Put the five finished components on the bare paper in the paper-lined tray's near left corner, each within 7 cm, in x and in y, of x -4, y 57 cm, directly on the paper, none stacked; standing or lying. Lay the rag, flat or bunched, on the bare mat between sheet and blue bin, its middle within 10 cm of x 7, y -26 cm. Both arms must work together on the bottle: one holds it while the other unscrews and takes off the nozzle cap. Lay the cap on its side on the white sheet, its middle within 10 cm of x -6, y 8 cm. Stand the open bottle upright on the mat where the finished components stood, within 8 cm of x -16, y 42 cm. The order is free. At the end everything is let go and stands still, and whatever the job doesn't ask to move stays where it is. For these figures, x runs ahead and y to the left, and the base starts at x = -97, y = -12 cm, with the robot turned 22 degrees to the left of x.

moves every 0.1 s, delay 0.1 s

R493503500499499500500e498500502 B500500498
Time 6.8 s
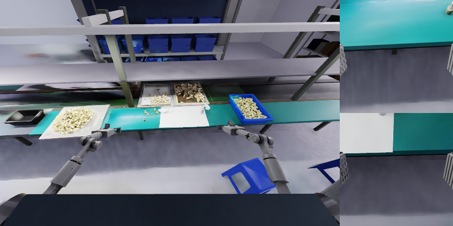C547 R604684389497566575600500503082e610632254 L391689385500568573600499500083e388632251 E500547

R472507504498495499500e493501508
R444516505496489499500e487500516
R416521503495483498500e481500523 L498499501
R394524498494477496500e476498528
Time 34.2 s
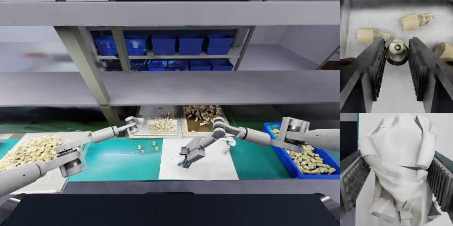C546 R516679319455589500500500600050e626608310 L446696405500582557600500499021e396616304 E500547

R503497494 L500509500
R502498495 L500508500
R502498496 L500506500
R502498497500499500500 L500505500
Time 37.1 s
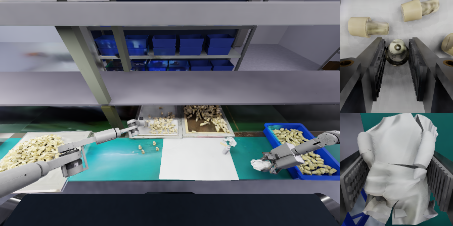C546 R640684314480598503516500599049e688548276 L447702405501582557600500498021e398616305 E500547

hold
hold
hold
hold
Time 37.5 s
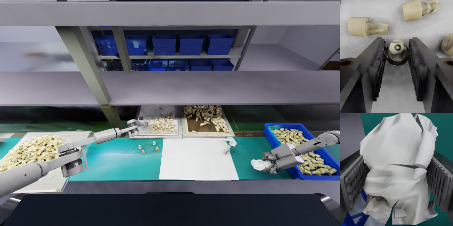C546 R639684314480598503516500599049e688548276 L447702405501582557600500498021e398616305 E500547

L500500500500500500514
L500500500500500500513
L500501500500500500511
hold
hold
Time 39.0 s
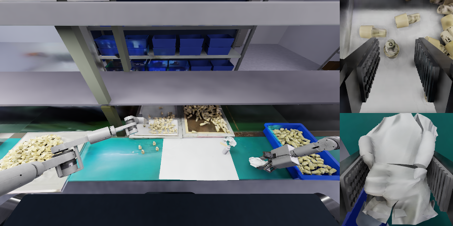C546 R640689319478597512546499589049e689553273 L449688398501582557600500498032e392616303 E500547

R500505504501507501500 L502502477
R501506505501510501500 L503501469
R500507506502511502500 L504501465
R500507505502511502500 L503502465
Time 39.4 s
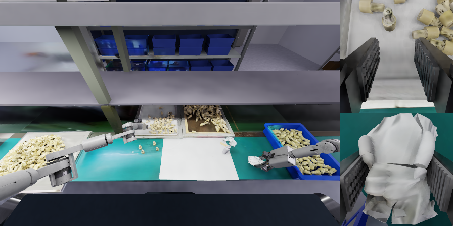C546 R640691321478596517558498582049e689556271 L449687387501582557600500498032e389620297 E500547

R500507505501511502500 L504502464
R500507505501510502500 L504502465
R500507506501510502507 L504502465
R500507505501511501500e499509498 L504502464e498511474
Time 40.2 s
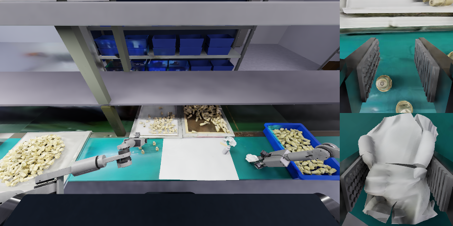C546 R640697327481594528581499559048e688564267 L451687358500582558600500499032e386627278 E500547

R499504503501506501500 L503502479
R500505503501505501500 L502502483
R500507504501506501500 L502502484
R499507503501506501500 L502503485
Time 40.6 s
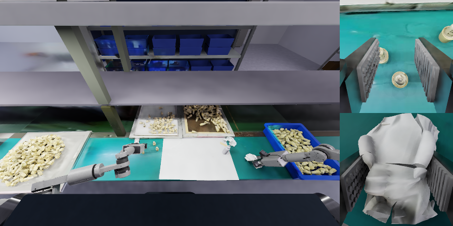C546 R640699328482593531586499550048e687568264 L453688350500582557600500499032e386628273 E500547

R500506502500504501500 L502502489e496500498
R500506503 L501504493e495499502
R501506503 L500506497
R500505503 L499506498
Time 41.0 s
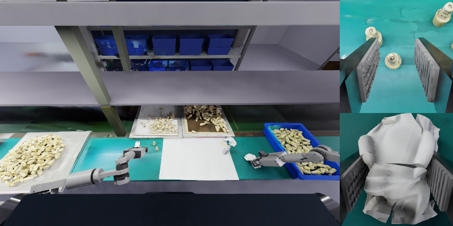C546 R641701329483593532589500546048e686572262 L454689344501582557600500498032e386629271 E500547

R500505502 L500505498
R500505502 L501506498
R500505502 L500506498
R500504502 L500504499
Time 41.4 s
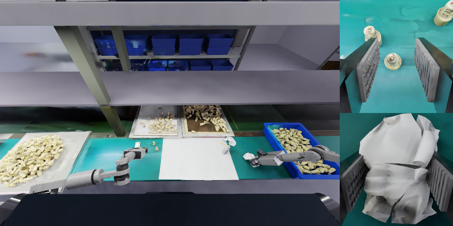C546 R640702332483593533589500546048e685573263 L454691344501582557600500498032e386629271 E500547

R500503500 L500502500
Le497499505
Le497499504
hold
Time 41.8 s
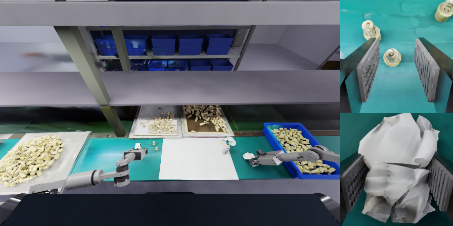C546 R640703332483593533589500547048e685574263 L454692343501582557600500499032e385629271 E500547

hold
hold
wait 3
L498506502
L496513505
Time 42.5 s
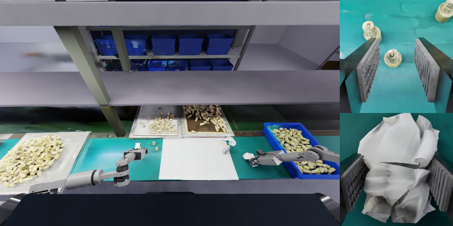C546 R640703332483593533589500546048e685574263 L454692344501582557600500498032e385629271 E500547

L496514504
L498512502
L499508501
L499507500
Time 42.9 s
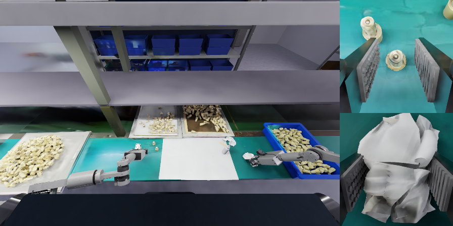C546 R640703332483593533589500546048e685574263 L453697345501582557600500499032e384628271 E500547

L500507500
L500507500
L500506500
L500506500
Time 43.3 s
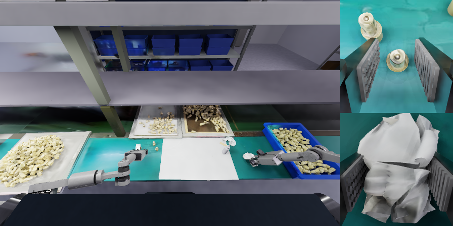C546 R640703332483593533589500546048e685574263 L453699346501582557600500499032e384628271 E500547

L500505500
L500505499
L500503500
Le497499504
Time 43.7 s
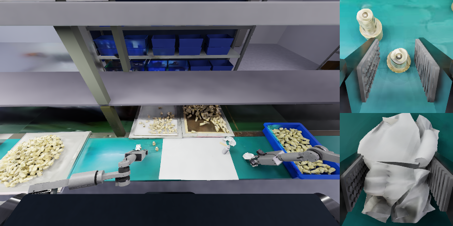C546 R640703332483593533589500546048e685574263 L452701346501582557600500499032e384628271 E500547

hold
hold
hold
hold
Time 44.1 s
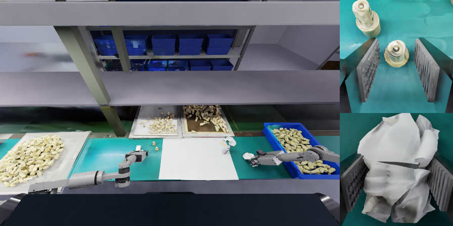C546 R640703332483593533589500546048e685574263 L453702345501582557600500498032e384628271 E500547

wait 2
R500500500500500500522 L500501500500500500483
R500500500500500500522 L500501500500500499483
R500501499500500500517 L500500500500500500488
R500500501500500500505
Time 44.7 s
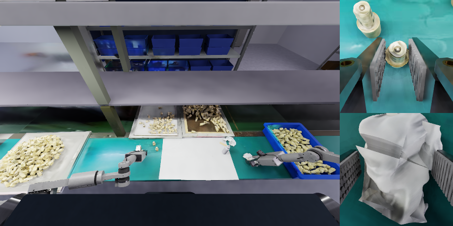C546 R640704331483593532589500546069e685574263 L453702345501582557600500499021e384628271 E500547

hold
hold
L500501500500500500506
R500489500
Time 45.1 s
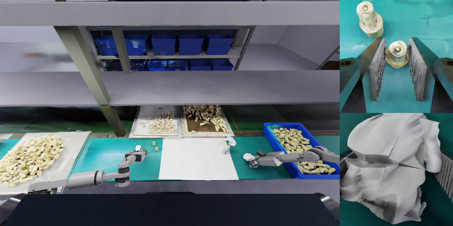C546 R640704331483593532589500546069e685574263 L452702345501582557600500499021e384628271 E500547

R500476500
R498473502 L500485500
R496474503 L500470500
R495482504499508501500 L501472502
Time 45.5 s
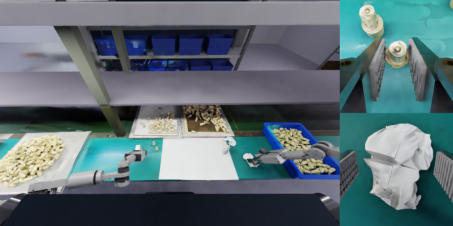C546 R639695331483593532589501545069e687568264 L453698345501583556600500499021e384628272 E500547

R496490504497517502500 L500481503
R493494504497518502500 L498487506
R492494504497518502500 L498489510
R491494505497518503500 L496494516
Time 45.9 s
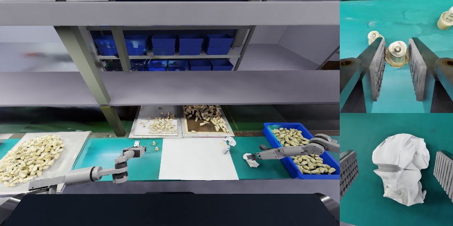C546 R638690332489594531597504523069e687570263 L453690347501582557600499498021e383627274 E500547

R491495506497518503500 L495498521
R491496506497518502500 L492499528
R490496507497518502500 L490499533
R493497505498510502500 L494499522
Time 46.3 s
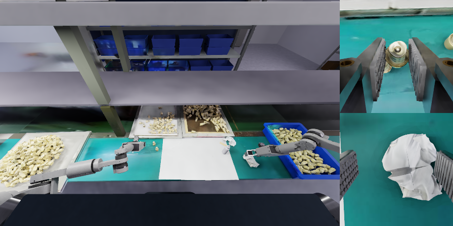C546 R635689334495596528600507495069e684577262 L450689356501583556600499498021e382625280 E500547

R493497505498510502500 L494499522
R493497504497516502500 L492500530
R493498505499510502500 L493500521
R493498505499510502500 L494499522e500498507
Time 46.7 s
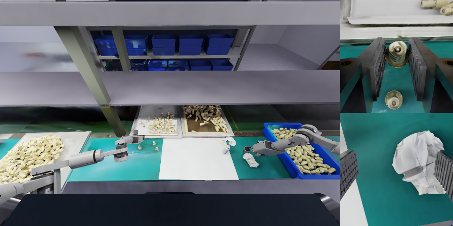C546 R632687335497597526597509476069e681584263 L447688367501582557600500499021e381623286 E500547

R493497504497516502500 L492500529
R494498504498510501500 L494500520
R493497505498510501500 L494499522
R493497505497516502500e492510513 L492500530
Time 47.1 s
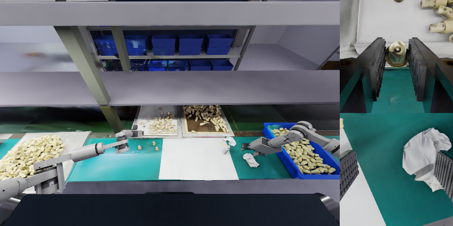C546 R631686337500597523591509459069e678588266 L445689376501582557600499498021e381621290 E500547

R493497506499510502500e496505510 L493500521
R494497505498510502500 L494499522
R493497504497516502500 L492500529
R494498504498510501500 L494499520
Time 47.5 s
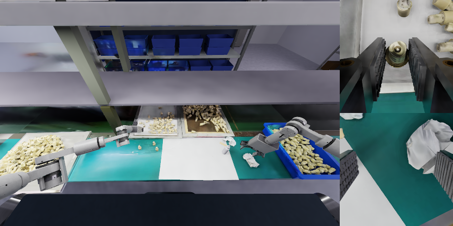C546 R628685338503598518580509441069e676592270 L442689385501583556600500498021e381618295 E500547

R493498504498510502500 L494498522
R493497504497516502500 L492500530
R494498504498510501500 L494500521
R493497505498510502500 L495499516
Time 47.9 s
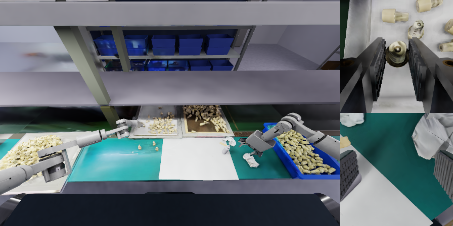C546 R625684340503599515567509426069e671597274 L438688397501582557600500499021e383615301 E500547

R493497505497516502500e491506512 L495501518
R491496507497518502500 L495505517
R491496506497518502500 L497507513
R490496506497518503500 L498512507e507504498
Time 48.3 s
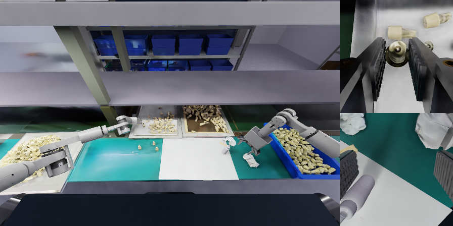C546 R623683341504599509548506413069e667599278 L436690402501582557600500499021e384614304 E500547

R490496506497518503500 L499515503e508506495
R492496506497517502500 L500516501
R492497505497514502500 L500514500
R493498504498511502500 L499512499
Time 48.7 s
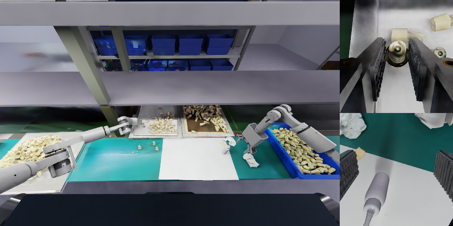C546 R619681343503600503522502402069e662604282 L435696405501582557600500499021e386615303 E500547

R496499502499506501500 L500507499
R498499502499505501500 L500505500
R498499502499506501500e499498505 L500506500
R497499502499505501500e499498506 L500506500
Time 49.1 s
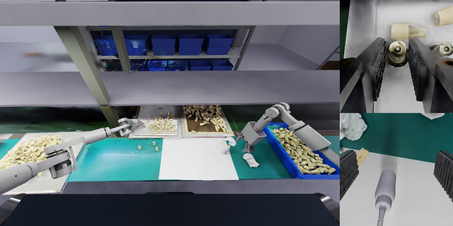C546 R618680344501600502513501401069e659605284 L435698405501582557600500499021e387615303 E500547

R496499501499505500500 L500506500
R497499501499506500500 L500506500
R497499502499505501500 L500506500
R498499502499504501500 L500505500
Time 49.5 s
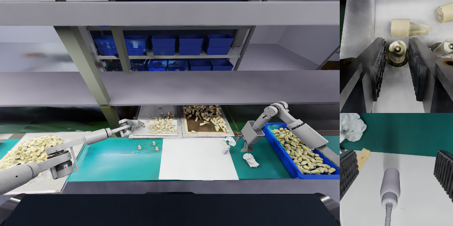C546 R618680344501600500505500400069e658605286 L435700405501582557600500499021e388616303 E500547

L500502500
hold
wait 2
L500501500500500500514
L499501500500500500514
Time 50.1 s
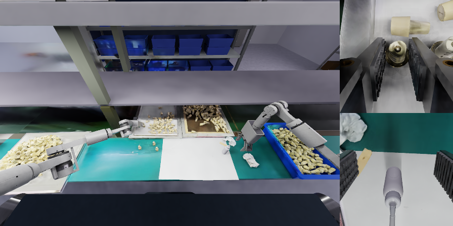C546 R617680345501600499502499400069e658605286 L435701405500582557600500499021e389616303 E500547

L500500500500500500511
hold
hold
hold
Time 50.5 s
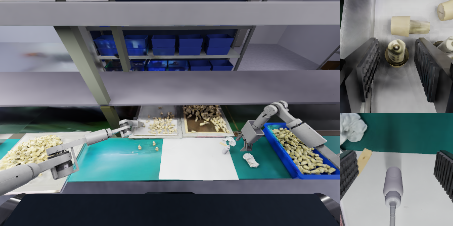C546 R617680345501600499502499400069e658605286 L435701405501582557600500499032e388616303 E500547

hold
L500481500
L500463499
L507468494
L508478491
L516490482
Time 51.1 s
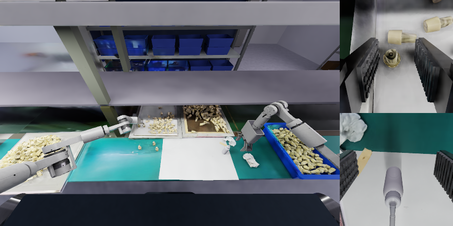C546 R617680345501600499502499400069e658605286 L437690403501582557600500499032e385615303 E500547

L521497475
L518500477
L518501477e509511486
L520501474e511513484
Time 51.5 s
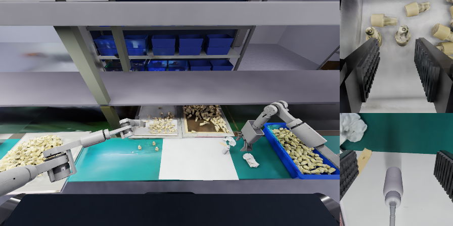C546 R617680345501600499502499400069e658605286 L444688394500582557600500499032e387617300 E500547

L524501471
L515501482
L515501482
L519500476
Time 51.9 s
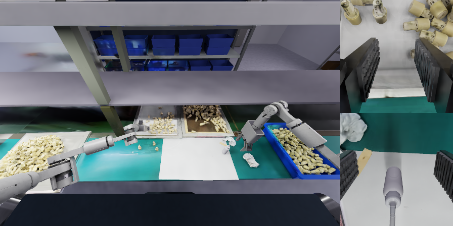C546 R617680345501600499502499400069e658605286 L452688385501582557600500498032e391621295 E500547

L521501472
L515502482
L515501482
L520500476
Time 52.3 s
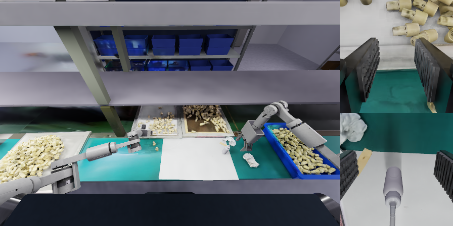C546 R617680345501600499502499400069e658605286 L458687375499582558600501499032e396624291 E500547

L524500471e509503495
L514501482e503499502
L514500483
L519499477
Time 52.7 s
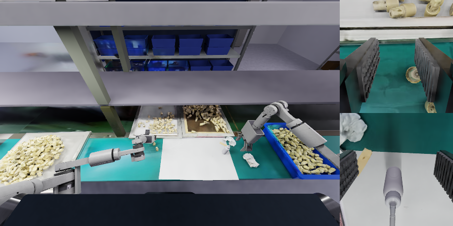C546 R617680345501600499502499400069e658605286 L465688366499582557600501499032e400625288 E500547

L521501474
L515501481e506500501
L512501486e503498506
L511501488
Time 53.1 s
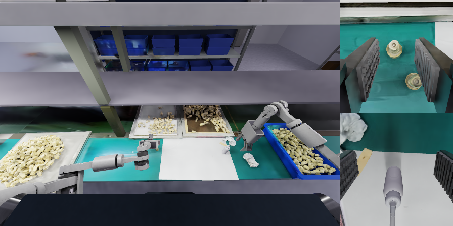C546 R617680345501600499502499400069e658605286 L473688356501583556600500499032e403626287 E500547

L509501489
L508501490
L506501494e500496509
L503504496e497495512
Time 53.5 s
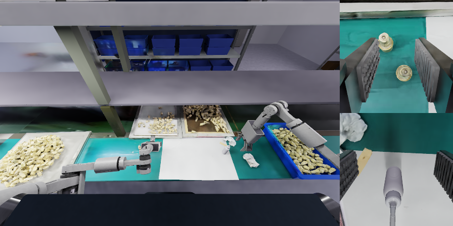C546 R617680345501600499502499400069e658605286 L477688353501582557600500499032e405626287 E500547

L502504499
L500506499
L501506498
L501505499e498496508
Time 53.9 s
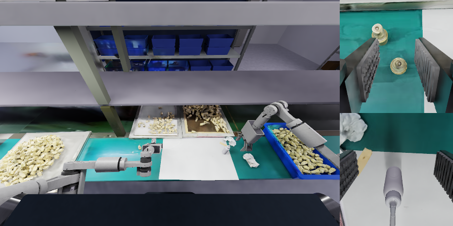C546 R617680345501600499502499400069e658605286 L478690352501582557600500498032e405624290 E500547

L501505499e498495511
L501504500
L500502500
hold
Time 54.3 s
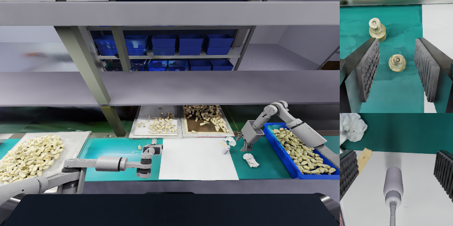C546 R617680345501600499502499400069e658605286 L478692351501582557600500498032e405624291 E500547

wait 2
L501508500500500500506
L500515500500500500506
L499515500500500500506
L500508500
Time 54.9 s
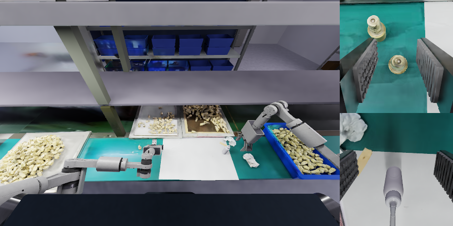C546 R617680345501600499502499400069e658605286 L478695352501582557600500498036e405624292 E500547

L500507500e499497508
L500508500e499496509
L500506501
L499506501
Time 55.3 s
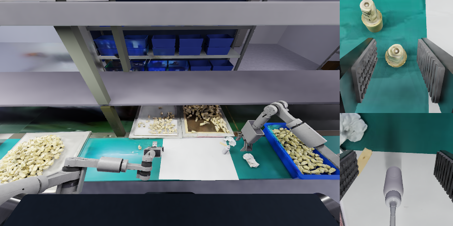C546 R617680345501600499502499400069e658605286 L478699351501582557600499498037e405623292 E500547

L500506500
L500505500
L500505500e500496507
L500505500e500496509
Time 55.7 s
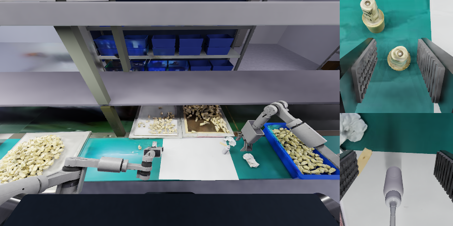C546 R617680345501600499502499400069e658605286 L478702350501583556600499499037e406623293 E500547

L500502502
hold
hold
hold
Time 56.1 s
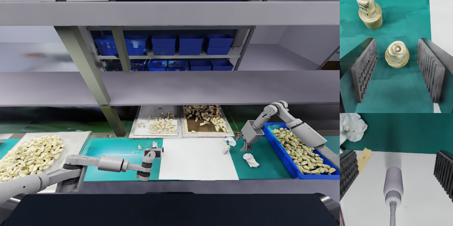C546 R617680345501600499502499400069e658605286 L478702351501582557600500498037e406622294 E500547

L500500500500500500479
L500500500500500500479
L500500500500500500485
hold
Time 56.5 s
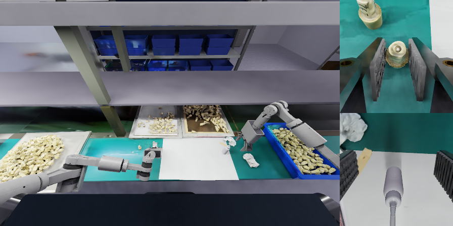C546 R617680345501600499502499400069e658605286 L478702351501582557600500498021e406622294 E500547

hold
hold
L499481500500500500506
L499461500
L497467506
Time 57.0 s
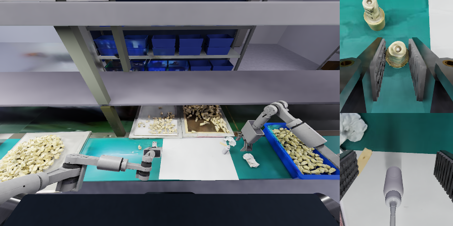C546 R617680345501600499502499400069e658605286 L478697350501582557600500498021e405621296 E500547

L494480510
L485490518
L478496524
L481499519
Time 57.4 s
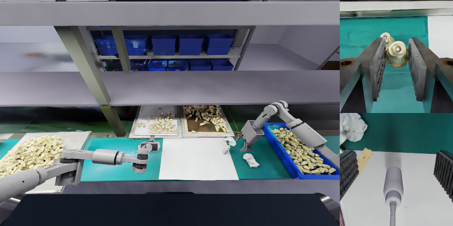C546 R617680345501600499502499400069e658605286 L472689358501582557600500498021e399619300 E500547

L482500519
L479500524
L475500527
L482500517
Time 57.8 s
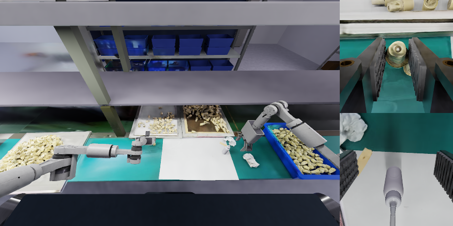C546 R617680345501600499502499400069e658605286 L465689365502582557600499498021e393616303 E500547

L484500516
L480500523
L477499526
L482499517
